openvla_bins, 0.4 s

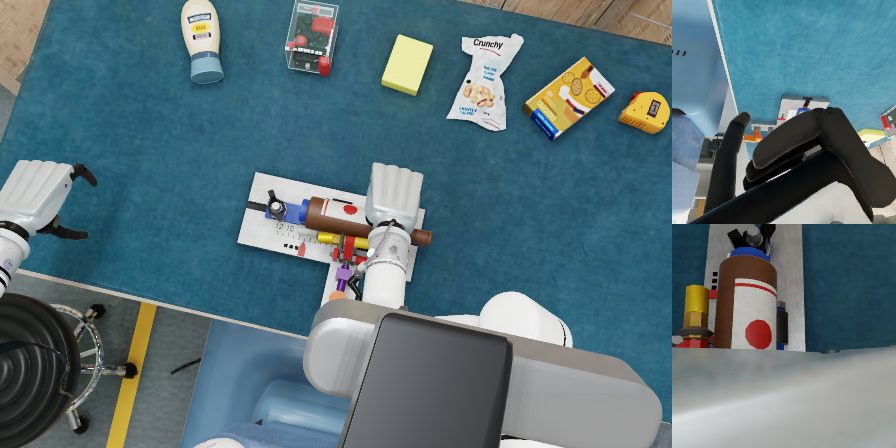R 57 -37 1059, -49 5 87, 23 -96 19, 0, tips -28 96 126, -33 110 128, -30 80 72, -46 83 67, -64 89 60. L -382 -24 958, 57 21 79, 9 -98 19, 72, tips 36 59 138, 39 144 136, 32 81 71, 49 85 65, 65 90 57. Camera 1125, 0 -19 -98

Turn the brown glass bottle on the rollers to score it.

127 133 133 128 128 128 0 128 128 128 128 128 128 128 128 128 128 128 128 128 128 128 128 128 128 128 128 128 201 128 128 128 128 128 128 128 128 128 128 128 128 128 128 128
